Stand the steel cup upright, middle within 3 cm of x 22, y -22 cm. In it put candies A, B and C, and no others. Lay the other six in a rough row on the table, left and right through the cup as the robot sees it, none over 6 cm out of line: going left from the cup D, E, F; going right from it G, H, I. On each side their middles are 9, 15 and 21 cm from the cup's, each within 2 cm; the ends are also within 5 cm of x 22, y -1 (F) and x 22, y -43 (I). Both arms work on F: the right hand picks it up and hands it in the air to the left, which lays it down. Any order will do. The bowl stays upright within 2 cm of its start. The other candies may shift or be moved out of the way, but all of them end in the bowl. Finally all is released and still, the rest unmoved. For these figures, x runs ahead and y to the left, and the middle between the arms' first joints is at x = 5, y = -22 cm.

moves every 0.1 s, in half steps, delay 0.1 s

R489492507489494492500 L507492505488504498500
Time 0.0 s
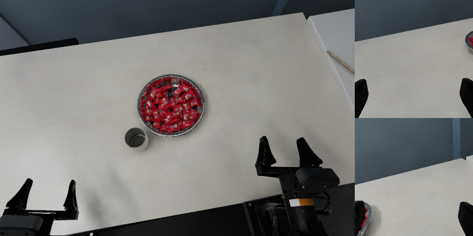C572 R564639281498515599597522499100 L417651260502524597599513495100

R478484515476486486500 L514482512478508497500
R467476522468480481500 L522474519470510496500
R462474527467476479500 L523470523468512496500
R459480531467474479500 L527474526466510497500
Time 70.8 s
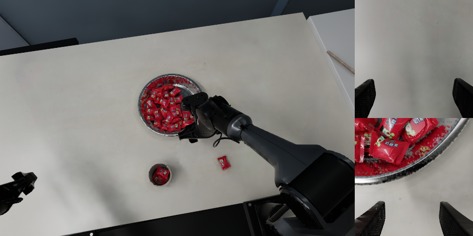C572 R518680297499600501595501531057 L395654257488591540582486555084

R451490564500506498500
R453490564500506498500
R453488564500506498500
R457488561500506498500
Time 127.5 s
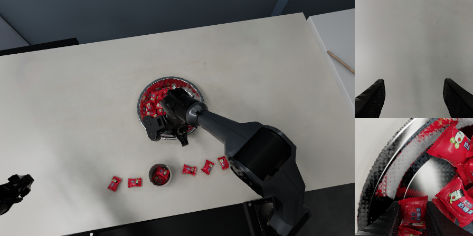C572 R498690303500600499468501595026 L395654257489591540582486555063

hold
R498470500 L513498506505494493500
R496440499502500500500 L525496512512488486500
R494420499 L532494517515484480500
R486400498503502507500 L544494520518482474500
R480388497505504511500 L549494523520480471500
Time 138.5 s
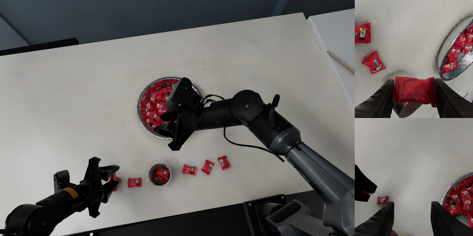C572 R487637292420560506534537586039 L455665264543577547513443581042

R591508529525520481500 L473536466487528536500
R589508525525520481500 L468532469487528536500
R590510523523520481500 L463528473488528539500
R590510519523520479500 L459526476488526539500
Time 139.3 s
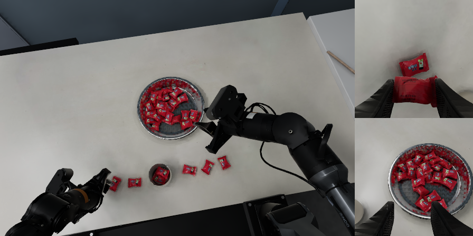C572 R516640296438570536556506583039 L443677255515596525560471575042

R588512506521520477500 L446504496494522542500
R586512504521520477500 L452514499497520538500
R580510503519518478500 L459522502497514532500
R562506505514514484500 L471520502499510522500
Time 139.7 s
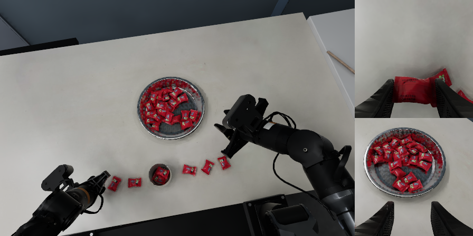C572 R529642295450572548563492577039 L436679255498598522574487566042

R548504505512512488500 L480530497498504512500
R538502505512510490500 L488534496499502506500
R533500507509510491500 L494536497
R529500506509508491500 L496532499
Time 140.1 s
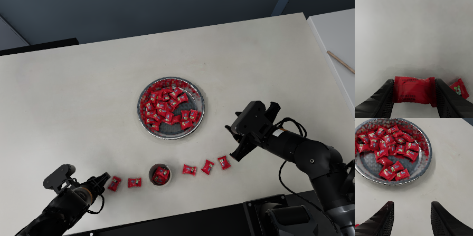C572 R536643295456572554565484574039 L433683255491597520576493564042

R525500508507508493500 L498526500
R523500507507508493500 L498522500
R523500507507508493500 L496520497
R523498507507508495500 L496520497
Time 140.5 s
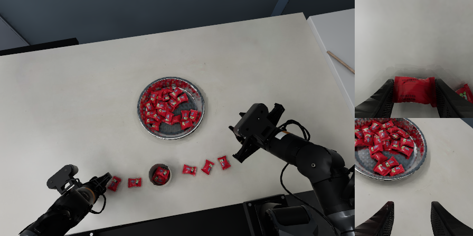C572 R538644294459572556566481573039 L433687255491597521576493564042

R523498507507508495500 L496522497
R519498507505506497500 L496516497
R515496506505506497500 L496510497
R511496508505504497500 L496504497
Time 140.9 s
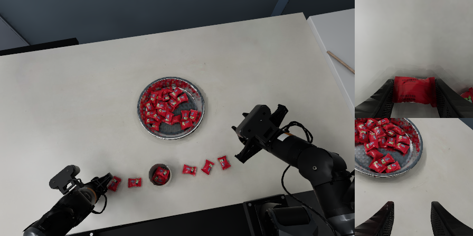C572 R540644294462572558567478571039 L433689255491597521577493564042

R509498507 L496504497
R509498507 L496504497
R507498507 L496502497
R507498505
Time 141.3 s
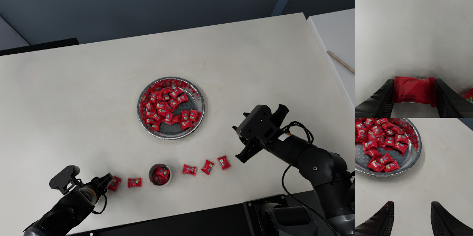C572 R541644295463572559567477571039 L433690255491597521577493564042

R505498505
hold
hold
hold
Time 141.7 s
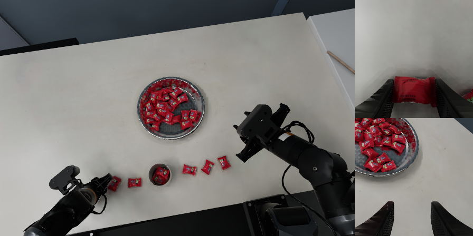C572 R541644295464571560567476570039 L432690255491597521577494564042

hold
L500500500500500502514
L500500500500500502510
L500500500500500500505
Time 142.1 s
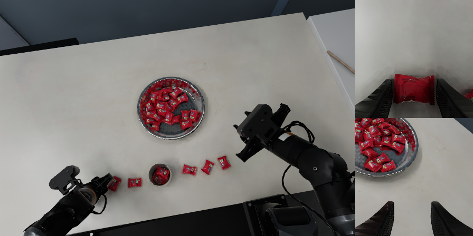C572 R542644295464571560567476570039 L432690255491597521576493564050

hold
hold
hold
L501470496
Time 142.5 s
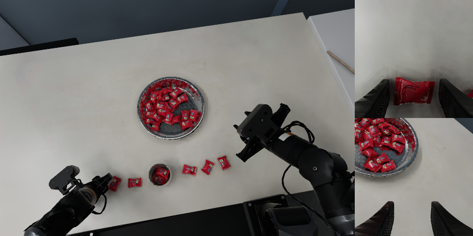C572 R542644295464571560567476570039 L432690255490597521576493564053

L501440494
L495414495504502499500
L485402494508502497500
L469398492515504494500
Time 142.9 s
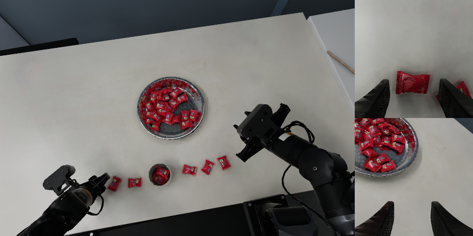C572 R542644295464571560567476570039 L432684255491597522577493564053

L457398492519504493500
L449396491521504491500
L449396493521506491500
L467428493515506494500
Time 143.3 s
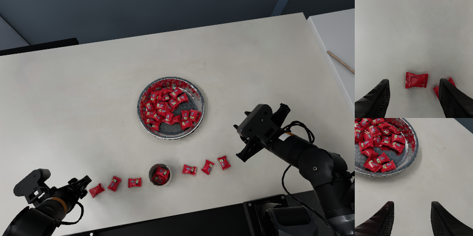C572 R542644295464571560567476570039 L425666254495594534577482561053

L487460494508506497500
L501484496
L502488498
L502488498
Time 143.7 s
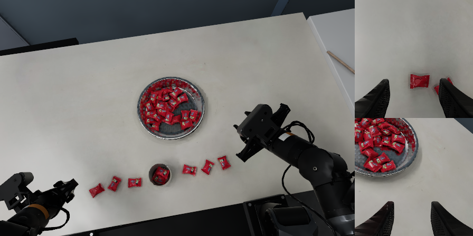C572 R542644295464571560567476570039 L421660253497593537579480558053

L504490499
L502492500
L502494500
hold
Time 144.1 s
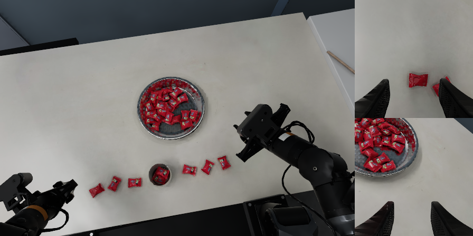C572 R542644295464571560567476570039 L422659253498593538579478558053

hold
hold
hold
hold
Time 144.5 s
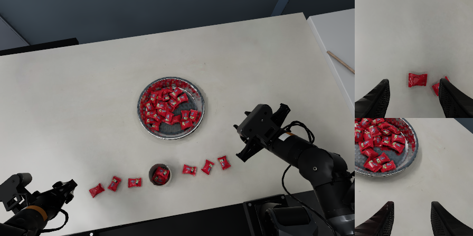C572 R542644295464571560567476570039 L422659253498592538579478558053

hold
hold
hold
hold
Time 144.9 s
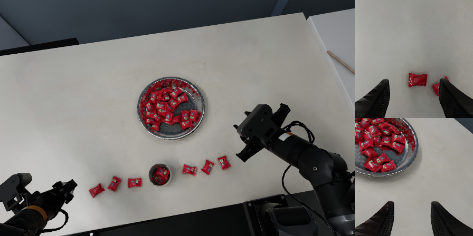C572 R542644295464571560567476570039 L422659253498592538579478558053

hold
hold
hold
hold
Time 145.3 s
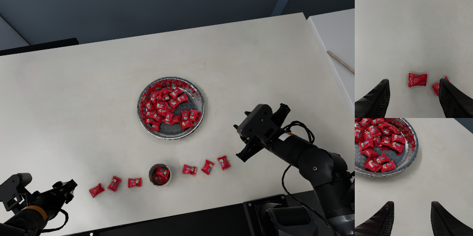C572 R542644295464571560567476570039 L422659253498592538579478558053

hold
hold
hold
hold
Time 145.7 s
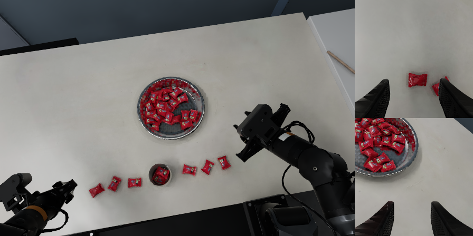C572 R542644295464571560567476570039 L422659253498592538579478558053

done
